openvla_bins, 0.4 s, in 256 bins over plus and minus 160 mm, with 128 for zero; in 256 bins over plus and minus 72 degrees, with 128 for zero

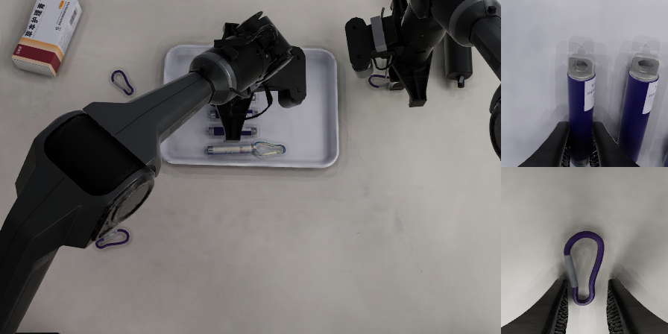R 219 -139 944, -1 34 94, -8 -94 34, 24. L -41 -105 920, -23 15 96, 1 99 -15, 11. Camera 856, 1 -33 -94

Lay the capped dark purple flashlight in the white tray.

128 128 128 128 128 128 63 128 127 127 128 128 129 67
